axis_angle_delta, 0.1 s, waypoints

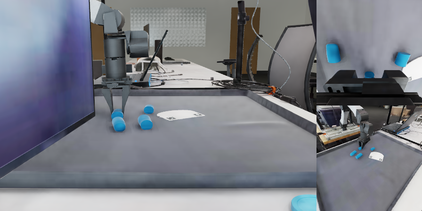R 461 -53 21, 3 -1 -100, 100 9 3, 24. Camera 572 -838 193, 0 98 -19, 100 0 0

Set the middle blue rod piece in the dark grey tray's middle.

position: -0.1 0.0 0.2; rotation: 0.14 0.32 -0.94 0.6; gripper: 2.3
